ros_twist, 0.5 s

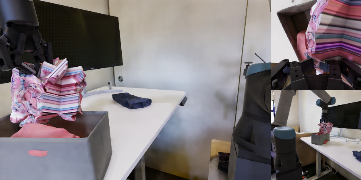R 523 287 247, -12 -2 -99, 8 -100 1, 0. Camera 144 518 284, 43 -87 -23, -90 -43 -5

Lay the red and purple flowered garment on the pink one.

twist: {linear: {x: -0.009, y: 0.033, z: -0.004}, angular: {x: 0.01, y: 0.00, z: 0.03}}
gripper: {position: 0.000}
